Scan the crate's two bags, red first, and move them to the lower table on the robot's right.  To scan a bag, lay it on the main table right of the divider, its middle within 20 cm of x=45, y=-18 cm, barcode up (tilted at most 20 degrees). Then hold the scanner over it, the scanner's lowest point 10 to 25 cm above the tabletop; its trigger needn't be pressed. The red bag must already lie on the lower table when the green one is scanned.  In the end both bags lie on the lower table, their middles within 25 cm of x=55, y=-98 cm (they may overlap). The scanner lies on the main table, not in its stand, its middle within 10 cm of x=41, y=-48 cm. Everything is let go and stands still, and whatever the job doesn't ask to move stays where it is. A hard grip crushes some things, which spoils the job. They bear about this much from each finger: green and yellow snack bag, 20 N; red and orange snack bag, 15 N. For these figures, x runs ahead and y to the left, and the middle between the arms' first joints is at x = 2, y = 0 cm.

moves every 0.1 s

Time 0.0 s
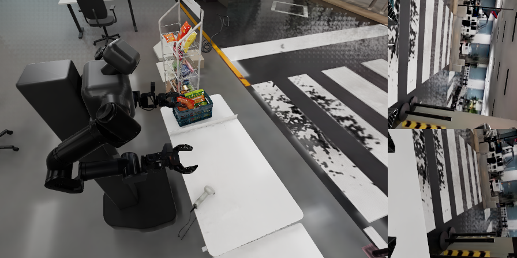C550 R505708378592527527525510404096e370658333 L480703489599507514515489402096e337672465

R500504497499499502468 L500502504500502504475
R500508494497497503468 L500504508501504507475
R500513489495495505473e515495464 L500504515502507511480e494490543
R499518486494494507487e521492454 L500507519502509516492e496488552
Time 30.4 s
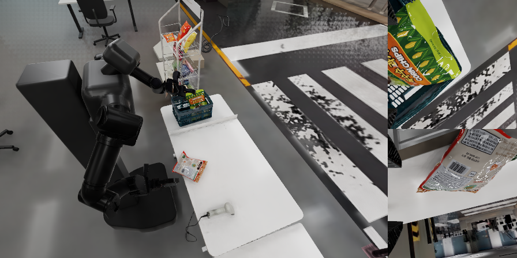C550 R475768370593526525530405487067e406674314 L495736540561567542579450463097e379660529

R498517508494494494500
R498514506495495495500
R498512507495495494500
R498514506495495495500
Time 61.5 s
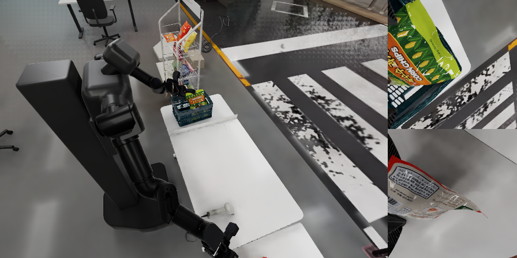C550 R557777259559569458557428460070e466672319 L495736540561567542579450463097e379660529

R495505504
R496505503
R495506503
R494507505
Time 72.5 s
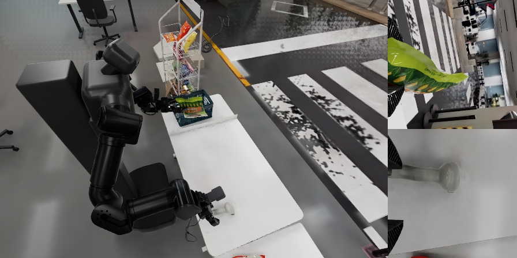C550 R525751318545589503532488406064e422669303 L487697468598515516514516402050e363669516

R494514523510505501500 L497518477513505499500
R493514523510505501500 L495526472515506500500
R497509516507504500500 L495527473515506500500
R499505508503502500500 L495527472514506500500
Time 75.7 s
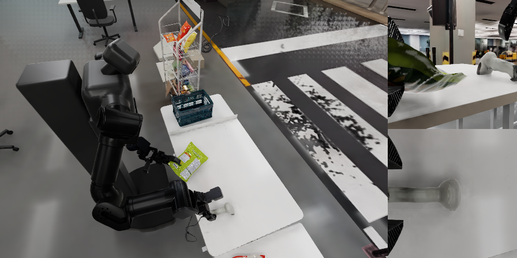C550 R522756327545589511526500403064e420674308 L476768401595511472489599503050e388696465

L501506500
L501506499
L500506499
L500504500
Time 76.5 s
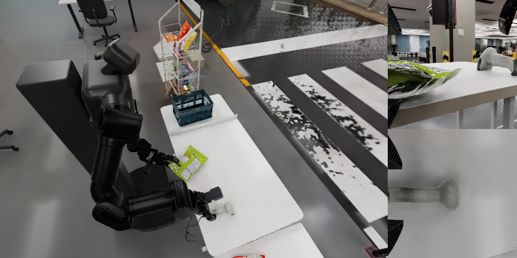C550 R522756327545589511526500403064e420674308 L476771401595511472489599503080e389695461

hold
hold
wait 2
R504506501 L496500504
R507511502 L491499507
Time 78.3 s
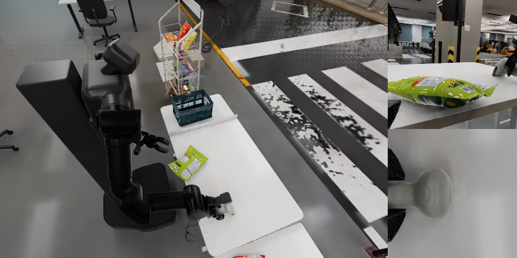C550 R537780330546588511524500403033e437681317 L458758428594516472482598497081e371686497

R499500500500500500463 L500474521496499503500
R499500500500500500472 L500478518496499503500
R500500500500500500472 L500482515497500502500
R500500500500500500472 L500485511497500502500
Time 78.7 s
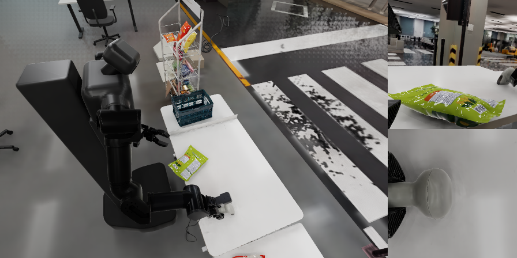C550 R537780330546588511524500403029e437681317 L458750435594519471478597493081e369680507

L500489510
L501492505
L500494504499500501500
L500494505
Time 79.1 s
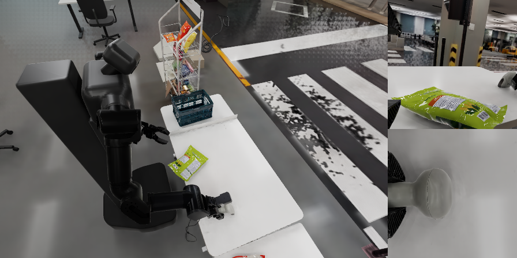C550 R537780330546588511524500403029e437681317 L458747438594519471477597492081e368677510

L500494506499500501500
L501494505
L501494505499500501500
L500495505
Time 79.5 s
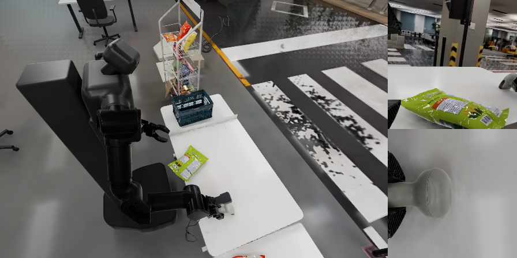C550 R537780330546588511524500403029e437681317 L458745440593520471476597491081e368674513

L500496503499500501500
hold
hold
hold
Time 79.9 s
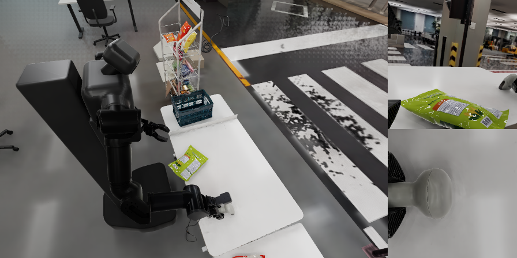C550 R537780330546588511524500403029e436681317 L458744441593521471475596490081e368674514

hold
R499489501
R499478502
R501459504
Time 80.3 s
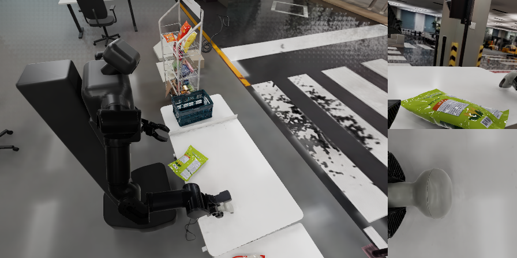C550 R535774332544589511524501403029e435681315 L458744441593521471475596490081e368674514

R502447504
R501449508500498498490
R497457511500498498490
R490472517500497499490
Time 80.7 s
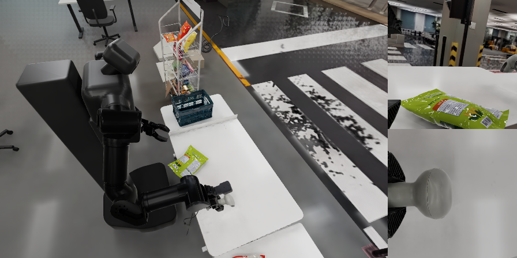C550 R534758335545589512525500403029e432679313 L458744441593521471475596490081e368674514

R488481523500496499490
R483490528500496499490
R483492529501495499490
R481494531501495499490
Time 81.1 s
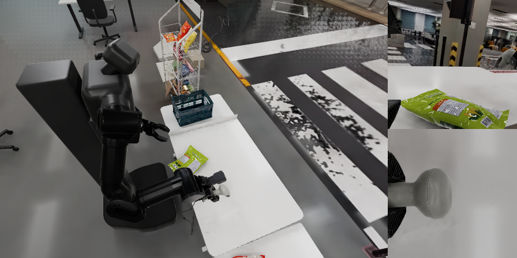C550 R528753345545588515531501405029e427680314 L458744441593521471475596490081e368674514

R482494529500495499490
R481494531501495499490e490499500
R481494530501495499490
R481494529500495499490
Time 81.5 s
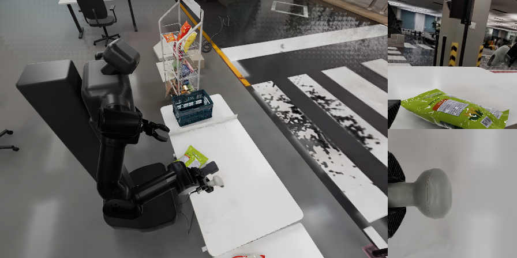C550 R521750357546587519537501407029e422680315 L458744441593521471475596490081e368674514

R481494529500495500490
R481494531501495500490
R482494531501495499490
R481494531500495499490e496499500
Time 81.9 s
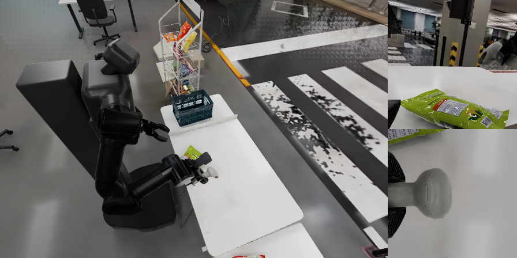C550 R512748370545587522543500410029e419682318 L458744441593521471475596490081e368674514

R481494530500495499490e498499499
R482494529501495499490
R482494530501495499490
R481494531501495500490
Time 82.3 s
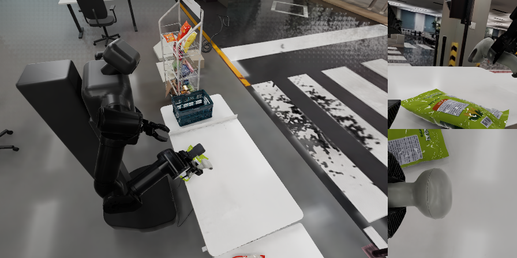C550 R505746382544586525549500413029e417682319 L458744441593521471475596490081e368674514

R481494531501495500490
R482493531501495499490e502502502
R482493531500495499490e504501501
R482494530500495499490
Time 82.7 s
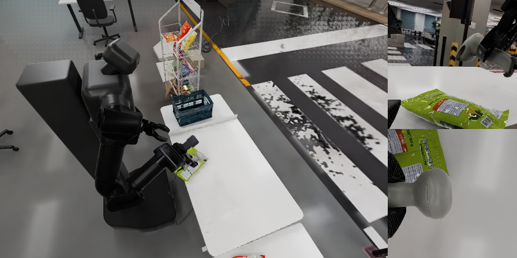C550 R497744394543586528554500416029e417683321 L458744441593521471475596490081e368674514

R484494529501495499490
R489495520501497499490
R492496515501498499490
R492496515500498499490e507500498
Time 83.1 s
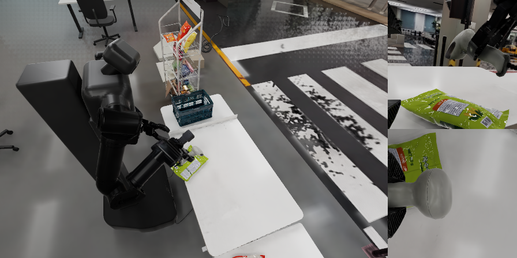C550 R492742401543585530558500418029e417685324 L458744441593521471475596490081e368674514

R492496515501497500490e509500497
R495498511
R496499508
R497499506
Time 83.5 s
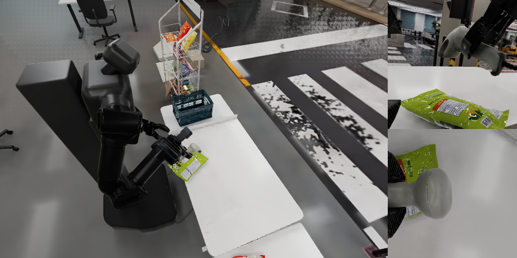C550 R490741406542585532559501420029e419685324 L458744441593521471475596490081e368674514

R498498505500499499490e509498493
R498498505e511497492
R497499505
R496499506500498500490
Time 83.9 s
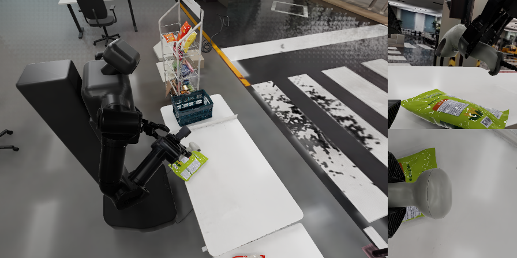C550 R489741407542585532560500420029e421685323 L458744441593521471475596490081e368674514

R497498506
R499499504
R501499502e506499497
Re506499496
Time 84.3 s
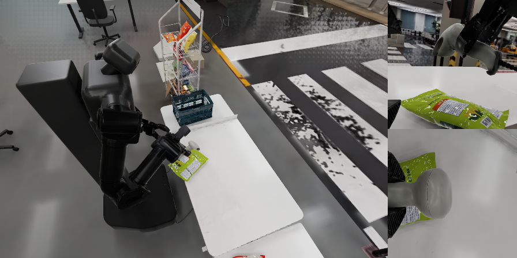C550 R488741409542585533561501421029e422685323 L458744441593521471475596490081e368674514

hold
hold
hold
hold
hold
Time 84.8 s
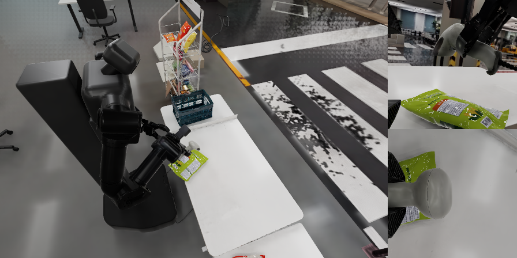C550 R488741409542585533561500421029e422685322 L458744441593521471475596490081e368674514

hold
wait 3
R503502494
R507504488500502500490
R513507478499504500490
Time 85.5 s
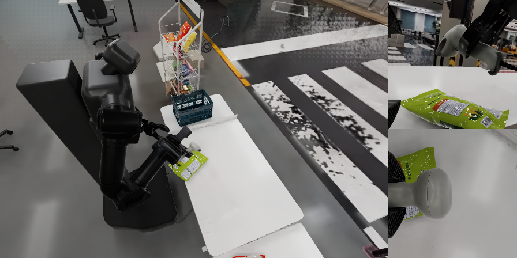C550 R490741406542585532560500420029e423683320 L458744441593521471475596490081e368674514

R516509472499504501490
R518510468499504501490
R519511468499505501490
R518511468499505501490
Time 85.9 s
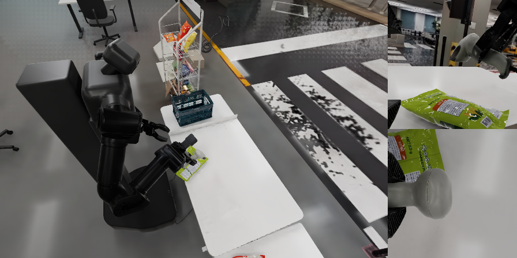C550 R498745394543585529555501417029e423679314 L458744441593521471475596490081e368674514

R518511468499505501490
R518510468499505501490
R518510468499505500490
R518510468499504500490
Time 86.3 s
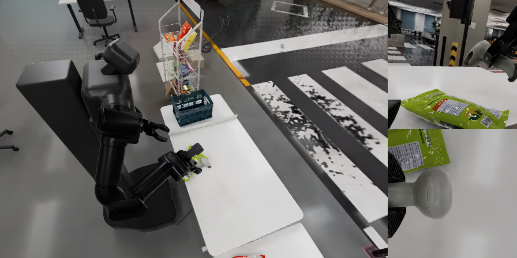C550 R505749382544586526550501413029e424676309 L458744441593521471475596490081e368674514

R517511468499504501490
R518511467499505501490
R518510467499505501490
R518510468498505501490
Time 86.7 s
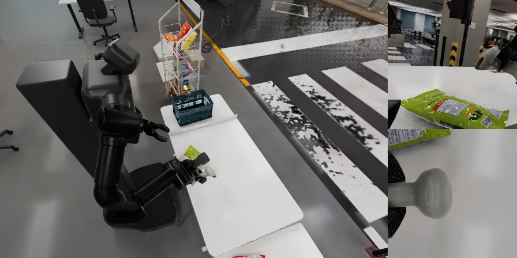C550 R512753370545587523544501410029e426673306 L458744441593521471475596490081e368674514

R519510468499505500490
R519509469500504500490
R519510467499504501490
R518511468499505501490
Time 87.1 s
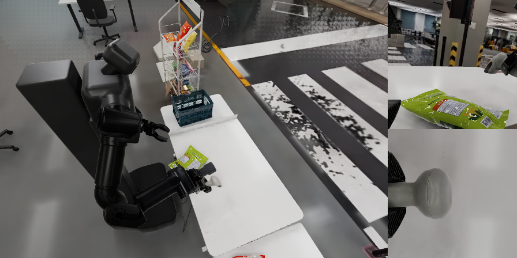C550 R519757358545587520539501408029e428671304 L458744441593521471475596490081e368674514

R520509469499505500490
R519509469499505501490
R520509468499505501490
R521508468499504500490
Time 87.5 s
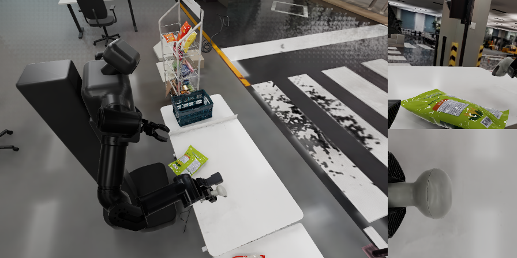C550 R527761346545588516533500406029e432671304 L458744441593521471475596490081e368674514

R520508468499504500490
R519509469499505500490
R519510470499505500490
R515515476500504501490
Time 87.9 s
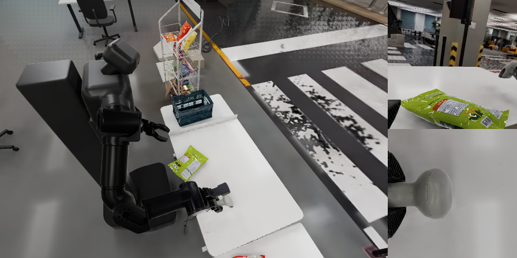C550 R534765334546588513527500404029e436670304 L458744441593521471475596490081e368674514

R511519482
R505513491
R501513496
R502514499
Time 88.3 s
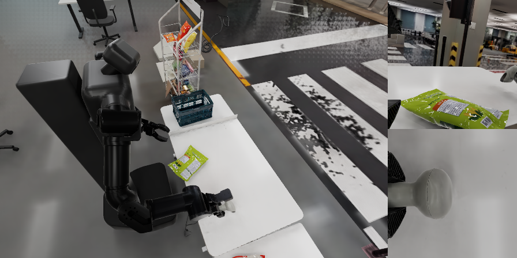C550 R536771330546588512526500403029e439671305 L458744441593521471475596490081e368674514

R499516499
R499514501
R500510501
R500507501
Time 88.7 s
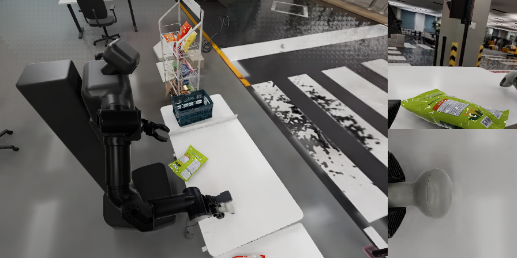C550 R536776330545588512526500403029e440673307 L458744441593521471475596490081e368674514

R500507501
R499508501
R499509501
R499507501
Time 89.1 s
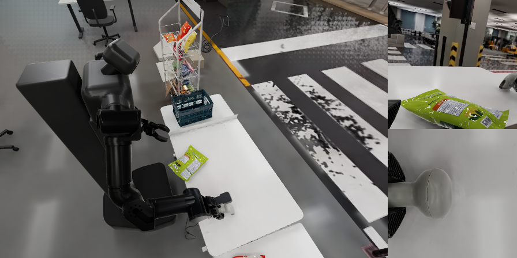C550 R536779330545588512526500403029e441674308 L458744441593521471475596490081e368674514

R499504502500501500533
R499502502500501500533
R500501501500500500530
R500501501500500500513
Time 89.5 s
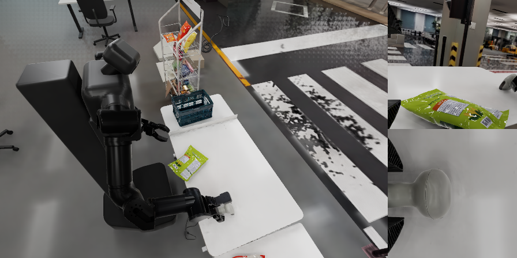C550 R537779330546588511525499403060e440674308 L458744441593521471475596490081e368674514

hold
R498501500
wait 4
R494491499
R489481498
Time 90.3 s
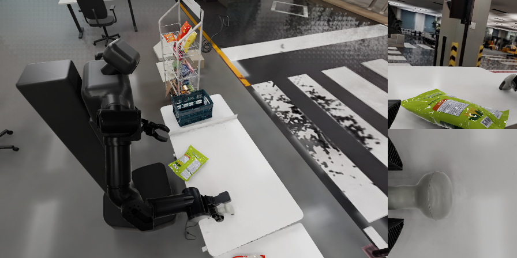C550 R535777330545588511525500403061e438673307 L458744441593521471475596490081e368674514

R482466496
R476456495
R474461499497496497500
R474470504494494494500
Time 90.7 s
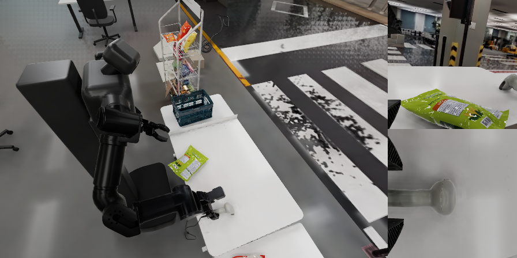C550 R526762330548587510527496404061e428666300 L458744441593521471475596490081e368674514

R472484514492492492522
R472493521491490491522
R469500526491489491517
R469501527491489490507
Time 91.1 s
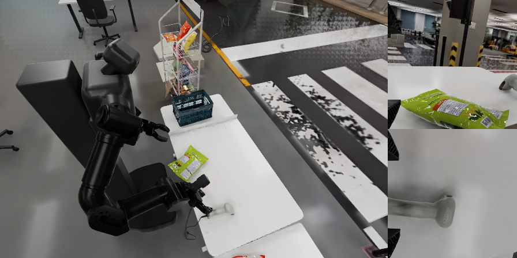C550 R517758336560580504538477410083e417662298 L458744441593521471475596490081e368674514

R468503528491489490500
R468503527490489491500
R468503527490489491500
R469502528491489490500
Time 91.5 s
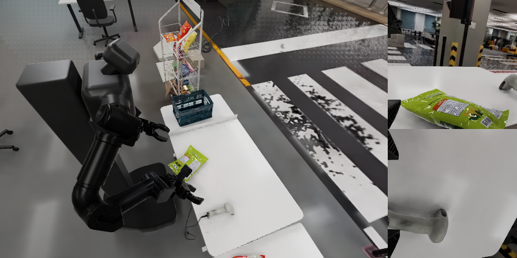C550 R506758346572569502545456422084e411660298 L458744441593521471475596490081e368674514

R469503527490489491500
R469503526490489491500
R470503526490489491500
R470503525490489491500
